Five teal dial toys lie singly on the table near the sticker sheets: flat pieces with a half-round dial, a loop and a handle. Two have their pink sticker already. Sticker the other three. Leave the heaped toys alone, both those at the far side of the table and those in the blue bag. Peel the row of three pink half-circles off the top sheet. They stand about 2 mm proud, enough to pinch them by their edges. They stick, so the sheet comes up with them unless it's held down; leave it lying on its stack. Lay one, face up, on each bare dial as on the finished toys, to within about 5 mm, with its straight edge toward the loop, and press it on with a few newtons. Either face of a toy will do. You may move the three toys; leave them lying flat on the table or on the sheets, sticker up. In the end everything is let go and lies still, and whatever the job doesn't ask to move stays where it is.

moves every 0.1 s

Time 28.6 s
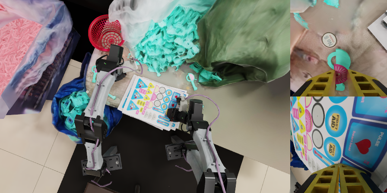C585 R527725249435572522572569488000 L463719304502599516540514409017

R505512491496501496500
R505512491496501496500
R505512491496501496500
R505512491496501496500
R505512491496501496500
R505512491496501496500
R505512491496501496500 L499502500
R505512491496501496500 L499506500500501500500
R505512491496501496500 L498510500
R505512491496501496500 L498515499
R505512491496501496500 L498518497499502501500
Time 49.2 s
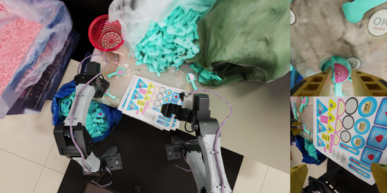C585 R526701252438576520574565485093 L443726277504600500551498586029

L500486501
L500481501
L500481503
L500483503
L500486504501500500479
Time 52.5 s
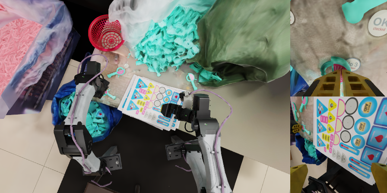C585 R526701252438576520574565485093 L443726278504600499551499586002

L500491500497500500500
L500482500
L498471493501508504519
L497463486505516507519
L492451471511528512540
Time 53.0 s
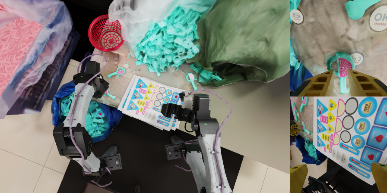C585 R526701252438576520574565485093 L442722274502600497557501582028

L488439462517537516536
L487437458524543516540
L486442460527547516538
L485454460528547514529
L485461462528546513512
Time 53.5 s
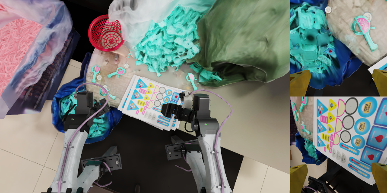C585 R526701252438576520574565485093 L437705249493597524590496543093

L486471469526540509500
L490477475524536506500
L497486487518530504500
L502493494514525503500
L506494504510518502500
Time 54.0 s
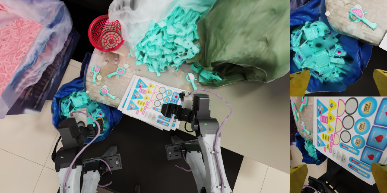C585 R526701252438576520574565485093 L431702236500590544599496510094

L505493508509511501500
L504489511508507501500
L502489510508504501500
L501489509507503501500
L501489508507502500500
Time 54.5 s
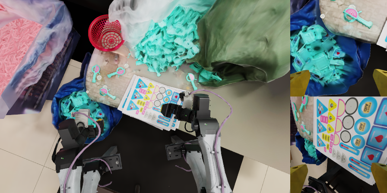C585 R526701252438576520574565485093 L431702236502589546600496503094

L501491507506501500500
L500493505504500500500
L500496503
L500498501
hold
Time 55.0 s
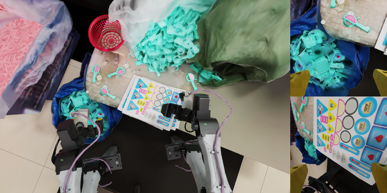C585 R526701252438576520574565485093 L432700238503587550600496501094

hold
hold
hold
hold
hold
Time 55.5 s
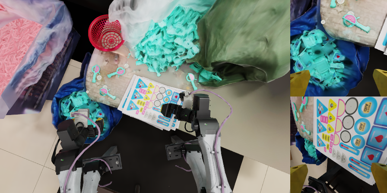C585 R526701252438576520574565485093 L432700238503587550600496501094

hold
hold
hold
hold
hold
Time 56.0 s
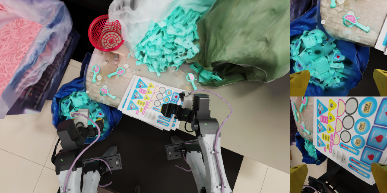C585 R526701252438576520574565485093 L432700238503587550600496501094

done
